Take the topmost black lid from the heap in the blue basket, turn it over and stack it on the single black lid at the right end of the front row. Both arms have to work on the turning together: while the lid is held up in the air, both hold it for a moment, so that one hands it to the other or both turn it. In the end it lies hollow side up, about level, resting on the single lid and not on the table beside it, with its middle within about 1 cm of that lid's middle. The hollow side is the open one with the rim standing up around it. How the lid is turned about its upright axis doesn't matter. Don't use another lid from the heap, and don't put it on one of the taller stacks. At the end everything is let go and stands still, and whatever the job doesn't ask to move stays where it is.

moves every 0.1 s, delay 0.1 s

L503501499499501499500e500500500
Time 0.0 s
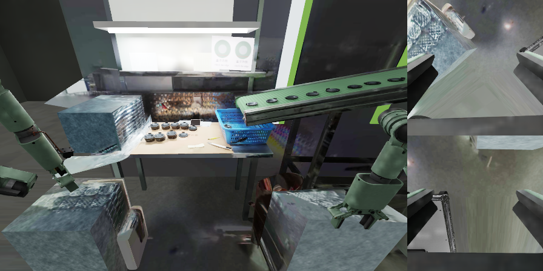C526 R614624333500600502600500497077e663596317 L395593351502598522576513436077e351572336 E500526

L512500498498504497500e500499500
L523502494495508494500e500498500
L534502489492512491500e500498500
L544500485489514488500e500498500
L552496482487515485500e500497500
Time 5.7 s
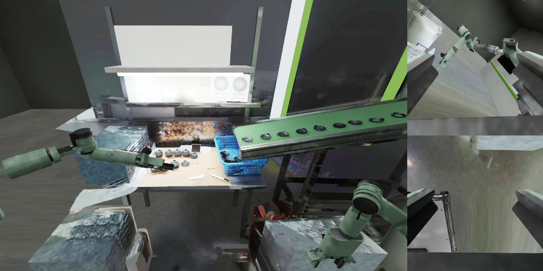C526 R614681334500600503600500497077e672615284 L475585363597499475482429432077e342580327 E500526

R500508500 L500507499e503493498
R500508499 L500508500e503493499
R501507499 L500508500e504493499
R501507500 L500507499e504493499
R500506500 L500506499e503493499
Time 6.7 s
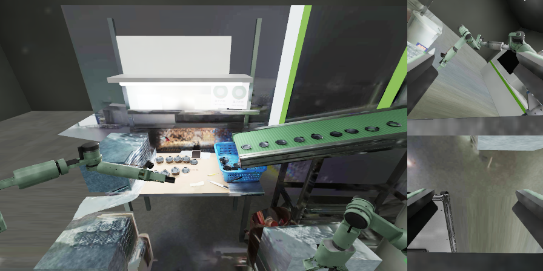C526 R614696334500600503600500497077e670619279 L475601363597499476482429432077e344586326 E500526

R501504500 L500504499e504492499
R501504500 L499504500e504493499
R500504500 L500504500e504493499
R500506500 L500506500e505493499
R500504499 L500504499e504493499
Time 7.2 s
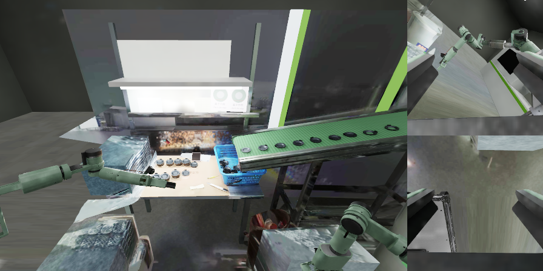C526 R614703334500600503600500497077e669620277 L475607363597499476482429432077e346590326 E500526

R500505499 L500505500e504493499
R500503499 L500503500e505493500
R500504500 L500504500e504494500
R500505500 L500505500e505493499
R500504500 L500503499e505493499
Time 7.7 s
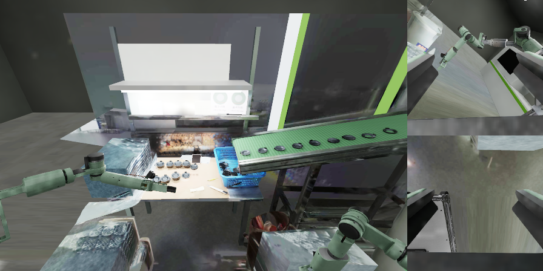C526 R614708334500600503600500497077e668622276 L475612363597499476482429432077e347592325 E500526

R500503500 L500503500
R500504500 L500505500
R500504500 L500504500
R500503500 L500503500
hold
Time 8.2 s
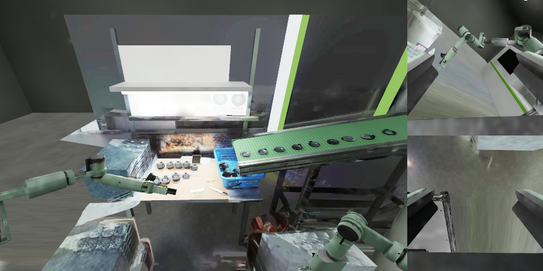C526 R614711334500600503600500497077e668623275 L475615363597499476482429432077e348593325 E500526

hold
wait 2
R499500501e499500501
R496499504500503500500e497501504
R491498507500506501500e493503508
R485496512500509502500e490504512
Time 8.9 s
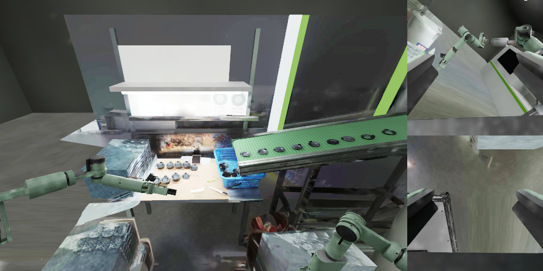C526 R613711334500600503600500494077e666623277 L475615363597499476482429432077e348593325 E500526

R481495515499512502500e486505517
R476493517499513502500e482506522
R471491520499515502500e480505525
R468489522499517502500e477505528
R465487524499518502500e474504530
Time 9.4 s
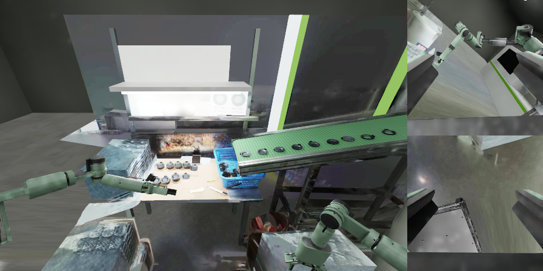C526 R602708343497600501595503469077e658626287 L475615363597499476482429432077e348593325 E500526

R462484525499519502500e471502532
R460481525498520502500e469500534
R459479525498520502500e467497535
R457476524498520501500e466495535
R457473523498520501500e464492535
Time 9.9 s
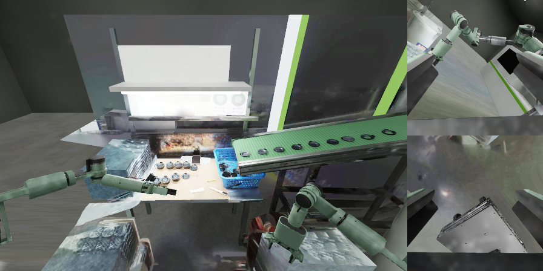C526 R582700355494600499576504435077e643626303 L475615363597499476482429432077e348593325 E500526

R457471522499520500500e464489534
R458470520499520500500e464486533
R459468519499519500500e463484532
R462467517499519499500e463482530
R463466515499518498500e463480528
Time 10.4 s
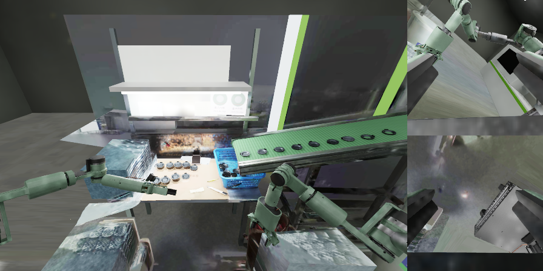C526 R561685366494600499545502411077e625620320 L475615363597499476482429432077e348593325 E500526

R465467512499517498500e465479526
R469468510500516498500e468479522
R472469508500514498500e471479519
R475472507500513498500e474480516
R479475506501512498500e477482513
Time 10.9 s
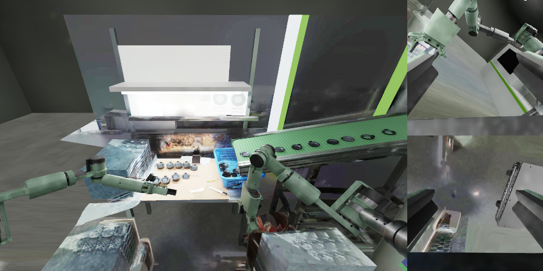C526 R547670371497600499518499402077e609611331 L475615363597499476482429432077e348593325 E500526

R483478504501509498500e481484510
R486482502500507499500e485487508
R490487502500506499500e489490506
R494492501501503499500e494494503
R498496500e498498501
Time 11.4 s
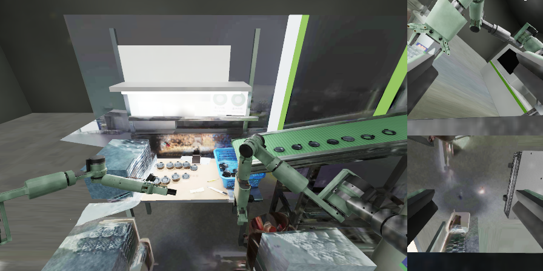C526 R538660373500600500501500400077e600604336 L475615363597499476482429432077e348593325 E500526

hold
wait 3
B505500500
B510500500
B515500500
B518500500
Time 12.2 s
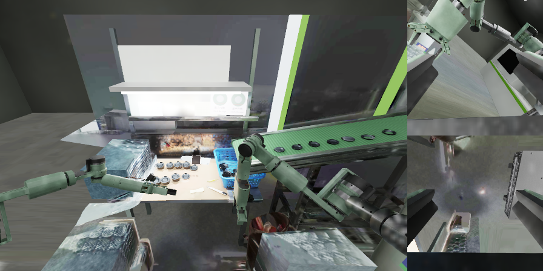C526 R538660373501600500500500400077e600604337 L475615363597499476482429432077e348593325 E500526

B520500500
B520500500
B520500500
B520500500
B520500500
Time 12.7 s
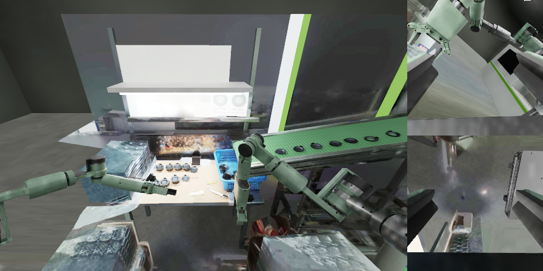C526 R538660373501600500500500400077e600604337 L475615363597499476482429432077e348593325 E500526

B520500500
B520500500
B520500500
B520500500
B520500500
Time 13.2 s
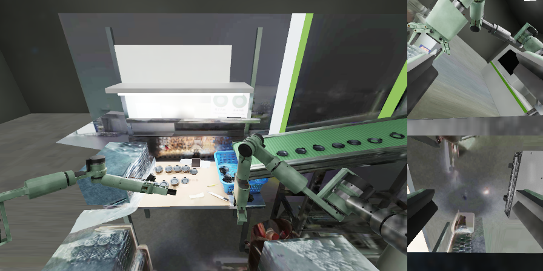C526 R538660373501600500500500400077e600604337 L475615363597499476482429432077e348593325 E500526

B520500500
B520500500
B520500500
B520500500
B520500500
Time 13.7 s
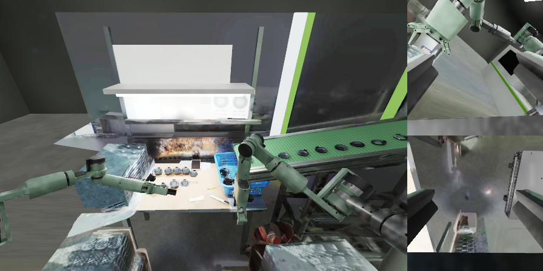C526 R538660373501600500500500400077e600604337 L475615363597499476482429432077e348593325 E500526

B520500500
B520500500
B519500500
B519500500
B519500500
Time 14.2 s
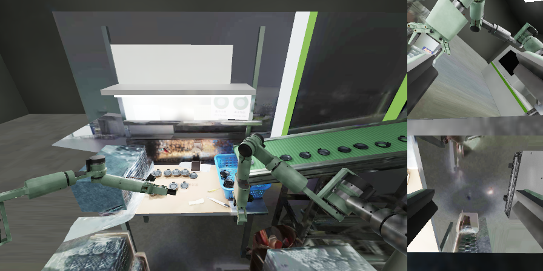C526 R538660373501600500500500400077e600604337 L475615363597499476482429432077e348593325 E500526

B520500500
B520500500
B520500500
B520500500
B520500500
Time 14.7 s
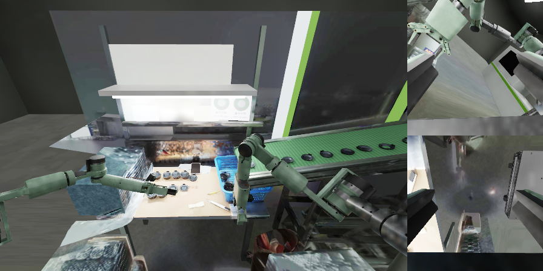C526 R538660373501600500500500400077e600604337 L475615363597499476482429432077e348593325 E500526

B520500500
B520500500
B520500500
B520500500
B520500500
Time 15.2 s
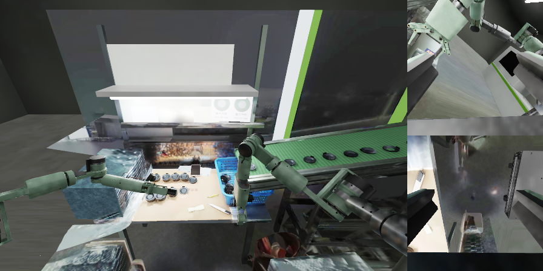C526 R538660373501600500500500400077e600604337 L475615363597499476482429432077e348593325 E500526

B520500500
B520500500
B520500500
B520499500
B520499500
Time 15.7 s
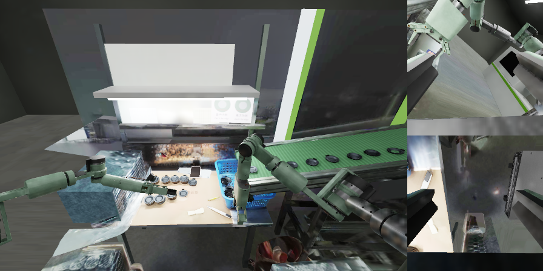C526 R538660373501600500500500400077e600604337 L475615363597499476482429432077e348593325 E500526

B520499500
B520499500
B520499500
B520499500
B520499500
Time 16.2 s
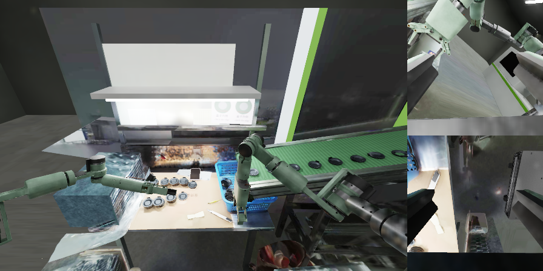C526 R538660373501600500500500400077e600604337 L475615363597499476482429432077e348593325 E500526

B520499500
B520499500
B519499500
B519499500
B519499500
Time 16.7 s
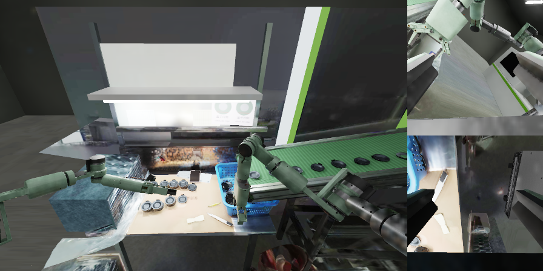C526 R538660373501600500500500400077e600604337 L475615363597499476482429432077e348593325 E500526

B520499500
B520499500
B520499500
B520499500
B520499500
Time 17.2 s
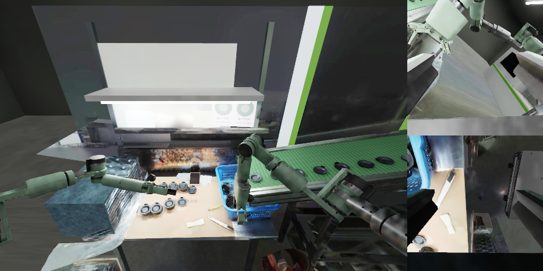C526 R538660373501600500500500400077e600604337 L475615363597499476482429432077e348593325 E500526

B520499500
B520499500
B520499500
B520499500
B520499500
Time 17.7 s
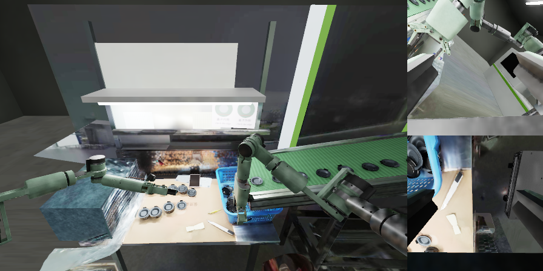C526 R538660373501600500500500400077e600604337 L475615363597499476482429432077e348593325 E500526

B520499500
B520499500
B520499500
B520499500
B520499500
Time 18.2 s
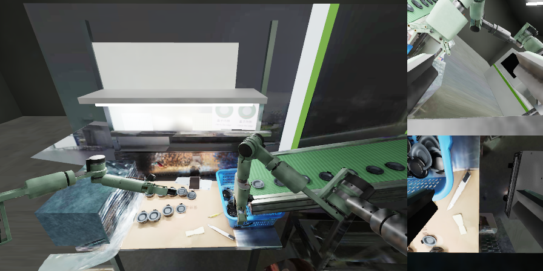C526 R538660373501600500500500400077e600604337 L475615363597499476482429432077e348593325 E500526

B520499500
B520499500
B520499500
B520499500
B519499500
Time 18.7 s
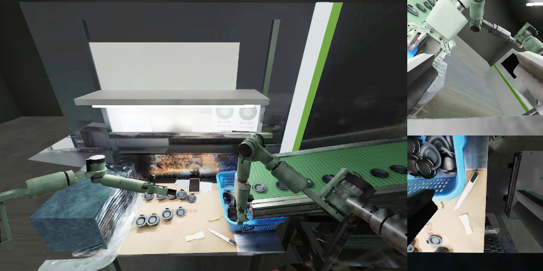C526 R538660373501600500500500400077e600604337 L475615363597499476482429432077e348593325 E500526

B519499500
B520499500
B520499500
B520499500
B520499500
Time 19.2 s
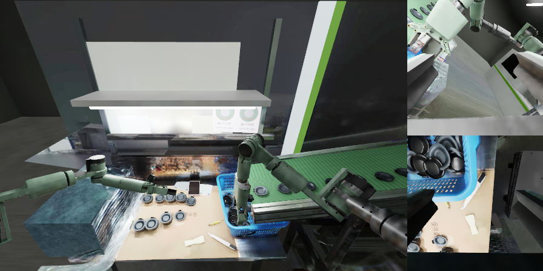C526 R538660373501600500500500400077e600604337 L475615363597499476482429432077e348593325 E500526

B520499500
B520499500
B520499500
B520499500
B520499500
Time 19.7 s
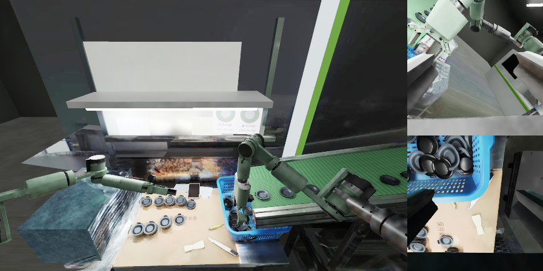C526 R538660373501600500500500400077e600604337 L475615363597499476482429432077e348593325 E500526

B520499500
B520499500
B520499500
B520499500
B520499500
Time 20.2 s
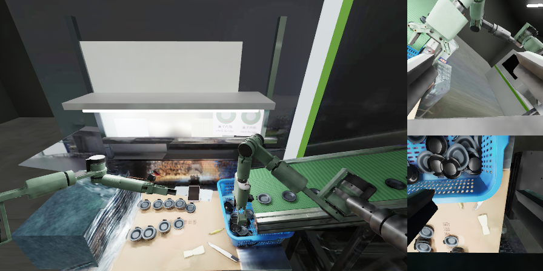C526 R538660373501600500500500400077e600604337 L475615363597499476482429432077e348593325 E500526

B520499500
B520499500
B519499500
B519499500
B514499500
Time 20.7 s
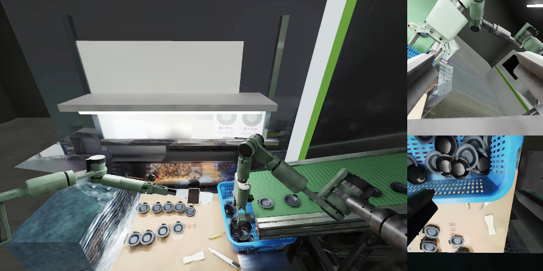C526 R538660373501600500500500400077e600604336 L475615363597499476482429432077e348593325 E500526

B510499500
B506499500
hold
hold
hold
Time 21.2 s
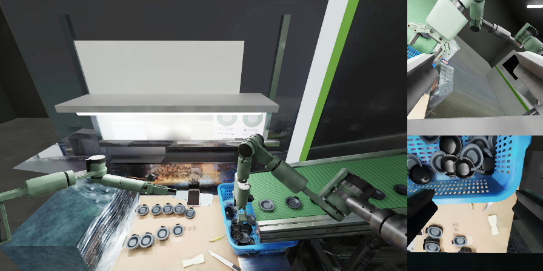C526 R538660373501600500500500400077e599604336 L475615363597499476482429432077e348593325 E500526

hold
R498505502e498500499
R495519506498500499500e492502498
R494537510497499497500e484505496
R495552512498499495500e479508493
R500560512499499493500e477509491
R507561510499497492500e477509491
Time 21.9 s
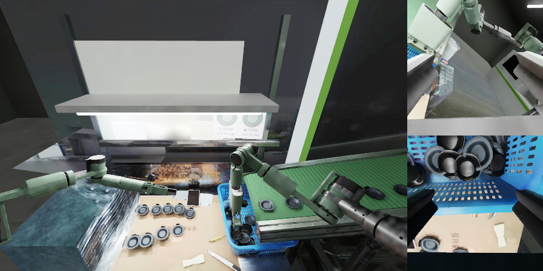C526 R536677378506600498501498400077e593606335 L475615363597499476482429432077e348593325 E500526

R512555508500497492500e479508491
R514544506500498493500e483506492
R510526503500498495500e489503495
R503509501e496501498
hold
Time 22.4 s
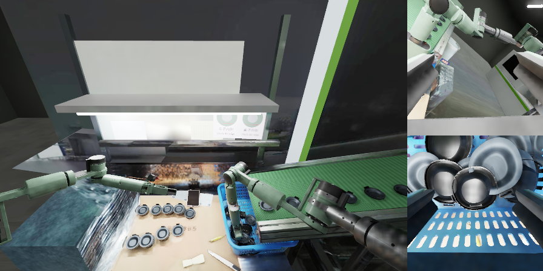C526 R542699381518598498505497400077e584609331 L475615363597499476482429432077e348593325 E500526

hold
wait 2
R501503500
R502506500
R502506500
R501506499
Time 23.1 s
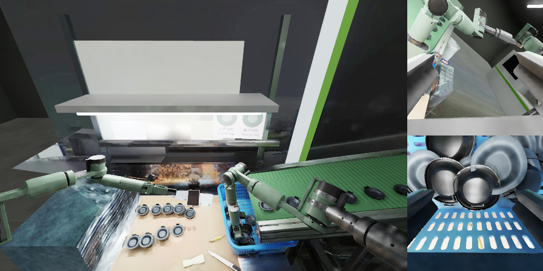C526 R542701381517598498505497400077e584609331 L475615363597499476482429432077e348593325 E500526

R501505500
R501504500e498507494
R501503500e498507493
R500504498
R501503499
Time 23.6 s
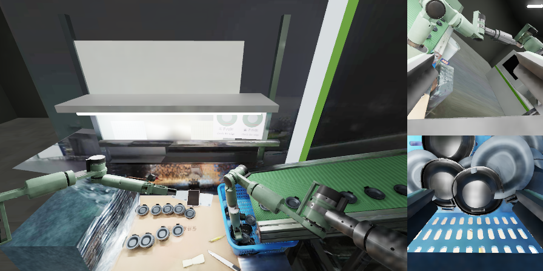C526 R543703382518598498506497400077e583611329 L475615363597499476482429432077e348593325 E500526

R500503500
R500503500
R501502500
R501501500e499505495
R500502500e498505494
